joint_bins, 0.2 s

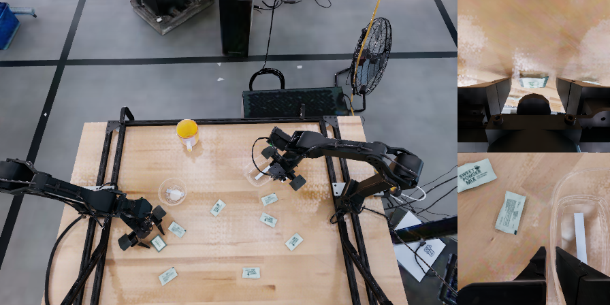R joints -30 86 50 -43 -20 -68, 96 -192 69, -18 33 -93, 78 62 7, 8. L joints -10 66 10 2 24 29, -112 247 11, -50 -45 -74, 68 -73 -1, 59. Camera -211 -28 996, 40 0 -91, -2 -100 -1

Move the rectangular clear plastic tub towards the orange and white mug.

128 128 128 128 128 128 0 128 126 128 127 128 128 185
